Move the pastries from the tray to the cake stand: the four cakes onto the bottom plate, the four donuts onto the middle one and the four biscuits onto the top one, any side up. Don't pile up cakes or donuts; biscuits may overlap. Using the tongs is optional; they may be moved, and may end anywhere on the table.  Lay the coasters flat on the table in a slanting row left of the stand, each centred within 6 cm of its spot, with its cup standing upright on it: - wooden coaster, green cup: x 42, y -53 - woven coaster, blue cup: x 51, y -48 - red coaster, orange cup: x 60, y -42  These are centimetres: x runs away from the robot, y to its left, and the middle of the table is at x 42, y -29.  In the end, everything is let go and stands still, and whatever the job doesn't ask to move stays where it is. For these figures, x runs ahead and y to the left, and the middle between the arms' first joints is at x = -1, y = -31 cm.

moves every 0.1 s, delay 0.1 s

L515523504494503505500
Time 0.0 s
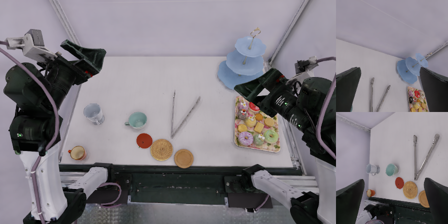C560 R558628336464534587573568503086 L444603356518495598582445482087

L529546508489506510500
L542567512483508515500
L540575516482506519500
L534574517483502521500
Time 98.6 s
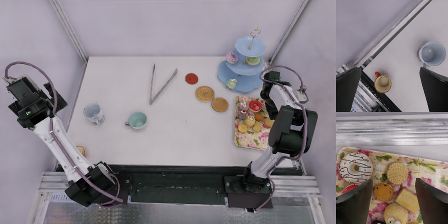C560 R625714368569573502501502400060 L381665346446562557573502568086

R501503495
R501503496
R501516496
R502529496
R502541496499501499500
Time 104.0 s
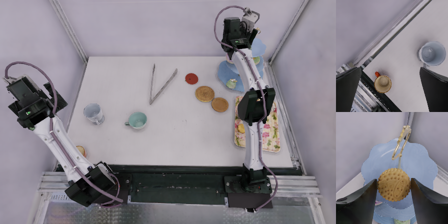C560 R591670442568530567571496430046 L381665346446562557573502568086

R496505512504495502490
R496501510504495502490
R495491509506495502490
R496487508506496502490
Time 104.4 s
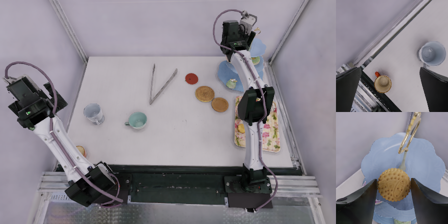C560 R590675443567531568572495431046 L381665346446562557573502568086

R496488507505496502490
R496486506505496502490
R496486506506496502490
R496486506505496502490
R496486506505496502490
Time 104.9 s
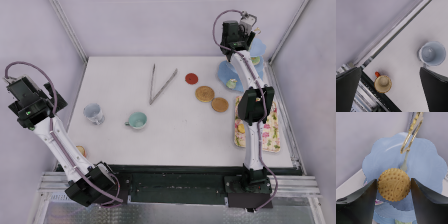C560 R590675443567531568572495431046 L381665346446562557573502568086

R496485506505496502490
R496485505505496502490
R496485505505496502490
R496485505505496502490
R496485505505496502490
R496485505505496502490
R497485505505497501490
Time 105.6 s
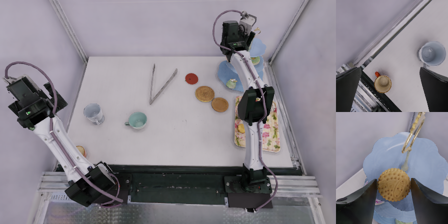C560 R590675444566531569573495432046 L381665346446562557573502568086

R498485504505498501490
R499487502504499501490
R499488501504499500490
R500488500504500500490
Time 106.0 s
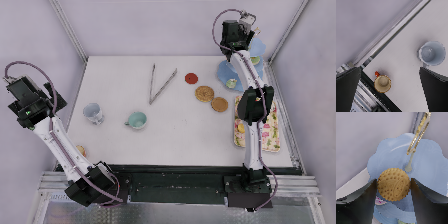C560 R589675444564530570574497433046 L381665346446562557573502568086

R500488500503500500490
R500490499
R501490498
R501490498
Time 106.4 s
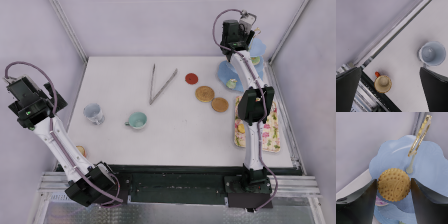C560 R589674445564529571575498433046 L381665346446562557573502568086

R501490498
R502494498
R503497498
R504500498502500500516
R505502498502500500516
R504494498503500501515
R503485498505500501500
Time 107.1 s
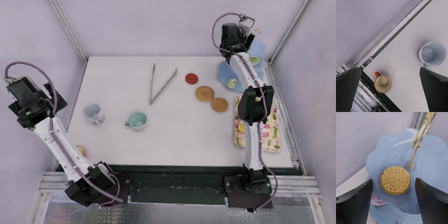C560 R590680445564531570574496433061 L381665346446562557573502568086

R502483497504500501500
R501483497504500501500
R501484497503500500500
R501484497503500500500
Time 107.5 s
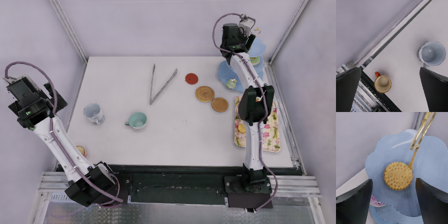C560 R590679445564530570575496433061 L381665346446562557573502568086

R493481488503500500500
R484478480504500501500
R474474467504500501500
R464468459505501501500
R462473446505504502500
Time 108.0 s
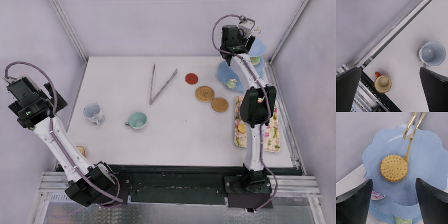C560 R585677439563531571576495435061 L381665346446562557573502568086

R468483435504508502500
R489506426500513503500
R508522423499518504500
R520533423498520505500
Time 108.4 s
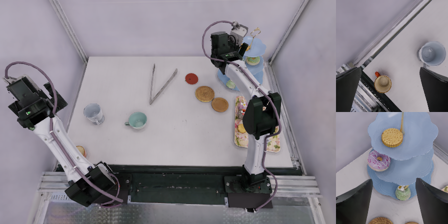C560 R576676420564533569573499432061 L381665346446562557573502568086

R523537423497521505500
R520537423498521505500
R518535422498521505500
R519536420498521504500
